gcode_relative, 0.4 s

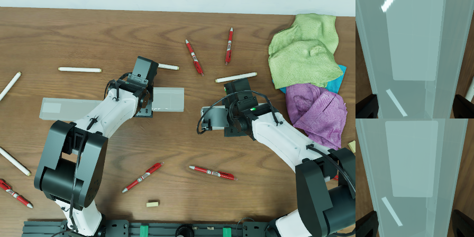R 345 -136 52, 37 4 -93, 92 9 37, 67. L 398 131 56, 38 -2 -92, 92 -1 38, 67. Camera 37 40 930, 32 -2 -95, 1 -100 2

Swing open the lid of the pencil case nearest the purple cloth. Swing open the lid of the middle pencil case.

T1 G91 G1 X-12.5 Y-1.0 Z6.1 A0.7 B-20.2 C0.6 S65.0
T2 G91 G1 X-12.4 Y-0.2 Z7.1 A0.4 B-20.0 C-0.7 S65.0
